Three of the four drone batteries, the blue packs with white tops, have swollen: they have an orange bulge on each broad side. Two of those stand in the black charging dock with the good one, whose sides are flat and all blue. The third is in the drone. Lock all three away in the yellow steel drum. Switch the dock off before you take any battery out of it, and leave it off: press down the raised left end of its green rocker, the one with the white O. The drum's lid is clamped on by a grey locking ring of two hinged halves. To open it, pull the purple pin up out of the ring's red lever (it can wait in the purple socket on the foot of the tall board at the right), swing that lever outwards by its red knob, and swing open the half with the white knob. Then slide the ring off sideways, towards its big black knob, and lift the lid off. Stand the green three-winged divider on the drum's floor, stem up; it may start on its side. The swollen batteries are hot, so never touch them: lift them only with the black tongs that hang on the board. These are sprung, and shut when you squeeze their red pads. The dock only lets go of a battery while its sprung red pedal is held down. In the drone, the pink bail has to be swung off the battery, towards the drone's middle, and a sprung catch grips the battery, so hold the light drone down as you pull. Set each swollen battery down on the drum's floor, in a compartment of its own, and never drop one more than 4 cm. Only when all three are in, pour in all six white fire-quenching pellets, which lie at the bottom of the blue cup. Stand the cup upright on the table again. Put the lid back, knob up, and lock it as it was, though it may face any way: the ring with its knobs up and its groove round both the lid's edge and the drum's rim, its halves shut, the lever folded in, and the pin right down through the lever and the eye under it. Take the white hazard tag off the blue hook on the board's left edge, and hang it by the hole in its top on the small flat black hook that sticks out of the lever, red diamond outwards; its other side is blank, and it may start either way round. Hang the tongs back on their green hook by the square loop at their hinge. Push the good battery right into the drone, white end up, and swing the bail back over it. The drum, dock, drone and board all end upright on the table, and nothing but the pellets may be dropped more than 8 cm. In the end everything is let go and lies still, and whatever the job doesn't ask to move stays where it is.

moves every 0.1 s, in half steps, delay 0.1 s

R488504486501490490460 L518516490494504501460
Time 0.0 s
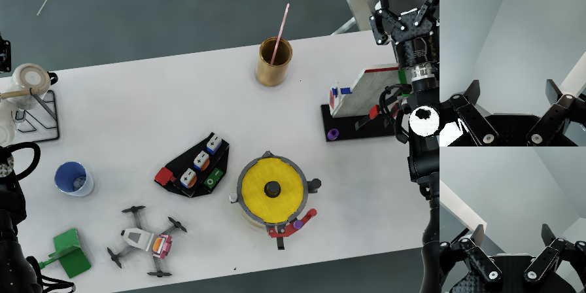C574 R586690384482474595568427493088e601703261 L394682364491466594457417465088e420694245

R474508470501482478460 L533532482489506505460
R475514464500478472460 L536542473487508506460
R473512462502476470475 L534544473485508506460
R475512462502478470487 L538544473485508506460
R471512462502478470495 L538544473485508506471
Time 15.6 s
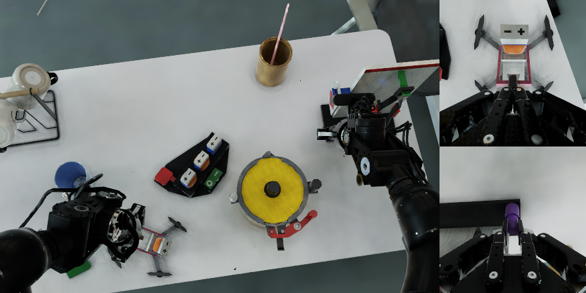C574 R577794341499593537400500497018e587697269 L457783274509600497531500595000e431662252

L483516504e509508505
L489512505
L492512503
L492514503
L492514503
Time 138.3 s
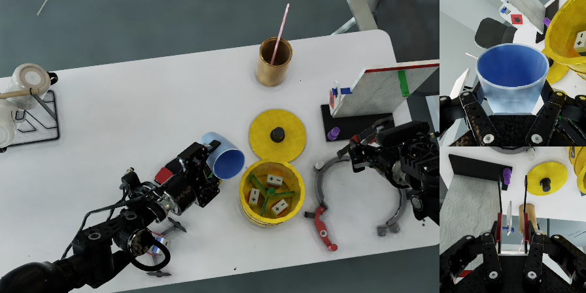C574 R580748322482580558404499470047e615650249 L508760319569530566477422558074e423705242

R551542525498516498500 L548486505508512511490
R548542521498514498500 L542488504507510509490
R540536518498512498500 L534490505505508507490
R534530515498510500500 L530490504505508507490
R526524514498508500500 L524492503505508507490
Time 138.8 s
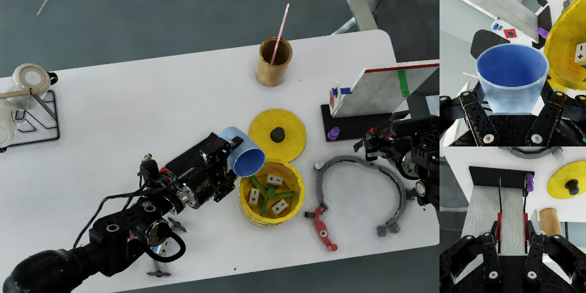C574 R592757328490581558402500482047e613656254 L518758319572532562490417555074e429703247

R525520512498508500500 L522492501505506505490
R517516508 L520494501504504503490
R515516508500504500500 L518494503502504502490
R513514506 L514496502501504504490
R509510505500504500500 L514494502503504505490
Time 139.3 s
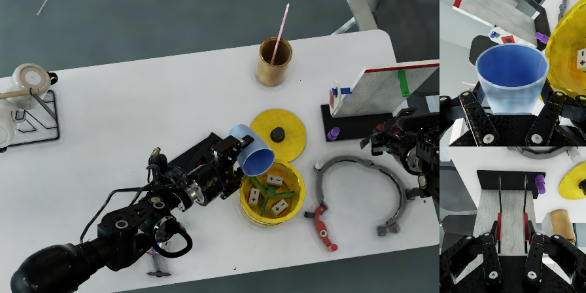C574 R597761331493581558401500488047e612659256 L523757320573534559495416554074e432702249

R511510506 L514494502e506504501
R511510506500504500500 L512494502502504502490e506506499
R511510506 L512498500502504502490
R509508505500504500500 L512498502
R506506503 L510496501
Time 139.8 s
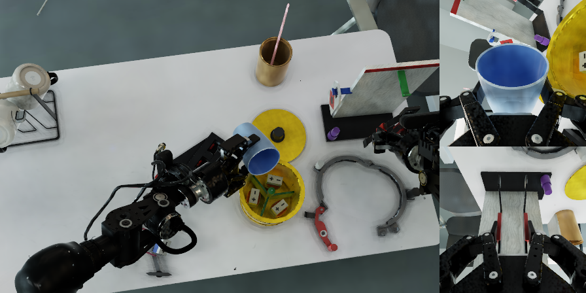C574 R600764332495581559400500491047e612661258 L526756320574535558499415552074e434702249

L504496501
hold
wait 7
R499500506 L502500498511504508490
R497500510500502502500 L505500495520510515490
R495500520 L509500491524512518490
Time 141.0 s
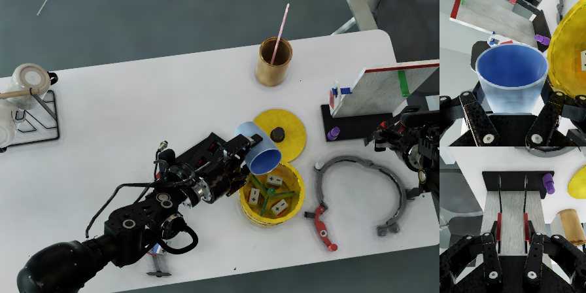C574 R600764333496581559400500492047e611662258 L527756320574534558504412547074e435701250

R496502528 L509498491524510518490
R496500530 L511500492524512518490
R494502527 L511500494524512518490
R494502525 L511500495524510518490
R495502521 L511500494524510518490
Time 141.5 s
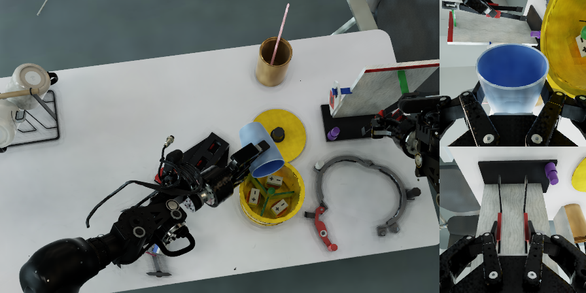C574 R600764340495581559400499493047e608664262 L529756318574534558524406525074e437699252

R497502518 L513500492524512518490
R496502514 L513502492524512518490
R497502508 L513500492524512518490
R497502504 L511500492524512518490
R500508500 L511496492524512518490e504498503
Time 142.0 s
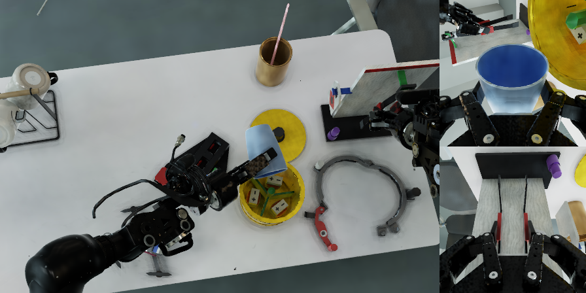C574 R599764344495581559400500493047e605666264 L531757316574534558541409501074e439697253

R498514498 L514496490523510520490e504498503
R498516498 L510498489522508517490
R498514500 L512498486522512517490
R498508500 L512496488521512519490
L512494490522510517490
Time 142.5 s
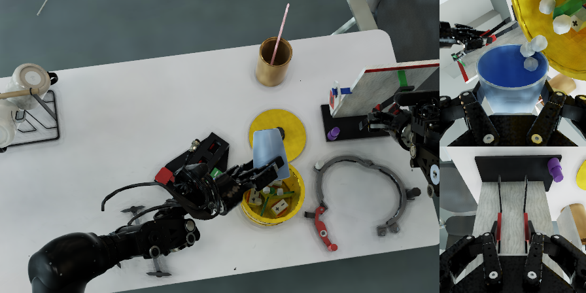C574 R599767344495581559400500493047e605668264 L533756313574534558555419478074e441695255

L512494488522512517490
L510498487521512519490
L510496489522510517490e504498501
L512496490522510515490e500504500
L503502494509504507490
